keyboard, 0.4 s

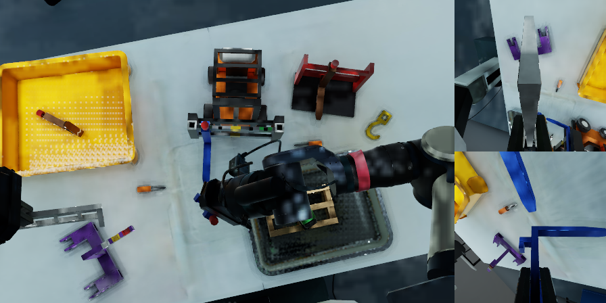R -39 856 56, -59 80 -10, 76 52 -40, 9. L -352 667 28, 23 94 -24, -23 29 93, 10. Camera 992, 0 98 21, 100 0 0

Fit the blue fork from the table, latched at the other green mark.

R> d22 r3 w22 k18 e22 l4 x9 L> x10
